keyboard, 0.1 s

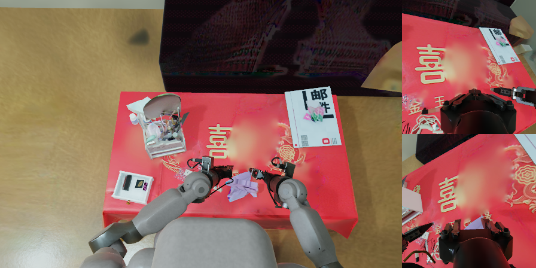R 227 1286 374, -30 81 50, 89 42 -15, 47. L 128 1256 385, 52 72 46, 85 -43 -30, 0. Camera 1426, -1 92 40, 100 1 0

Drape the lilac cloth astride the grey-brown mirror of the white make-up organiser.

R> a1 f10 w2 k2 q3
